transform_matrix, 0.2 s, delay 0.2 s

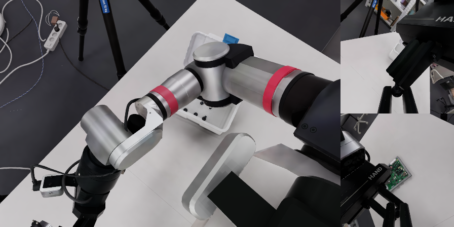R 295 170 298, -1 68 -74, 67 -54 -51, 6. L 274 183 272, 26 -92 -30, -68 -40 61, 14. Camera 151 19 940, 19 -24 -95, -78 -62 0
right matrix: 0.740 0.673 -0.010 0.295 0.500 -0.539 0.678 0.170 0.451 -0.506 -0.735 0.298; gripper: 0.006
left matrix: 0.681 -0.683 0.263 0.274 -0.042 -0.395 -0.918 0.183 0.731 0.614 -0.298 0.272; gripper: 0.014

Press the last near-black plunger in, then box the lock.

right matrix: 0.759 0.645 -0.083 0.295 0.528 -0.536 0.659 0.172 0.381 -0.544 -0.748 0.296; gripper: 0.000
left matrix: 0.680 -0.683 0.266 0.275 -0.040 -0.396 -0.917 0.183 0.732 0.613 -0.297 0.273; gripper: 0.000
